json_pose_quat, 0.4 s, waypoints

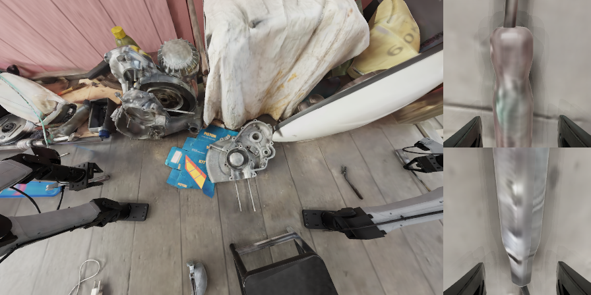R 237 -869 31, 0 -6 -100, 17 -98 6, 54. L 136 591 24, -1 0 -100, 94 34 -1, 58. Camera 92 3 612, 34 3 -94, 3 -100 -2
{"right": {"position": [0.237, -0.869, 0.031], "rotation": [0.032, 0.996, 0.087, -0.002], "gripper": 0.054}, "left": {"position": [0.136, 0.591, 0.024], "rotation": [0.002, -0.576, -0.817, 0.003], "gripper": 0.058}}

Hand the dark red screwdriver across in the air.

{"right": {"position": [0.237, -0.870, 0.058], "rotation": [0.038, 0.995, 0.087, 0.000], "gripper": 0.055}, "left": {"position": [0.134, 0.592, 0.016], "rotation": [0.003, -0.577, -0.817, 0.005]}}
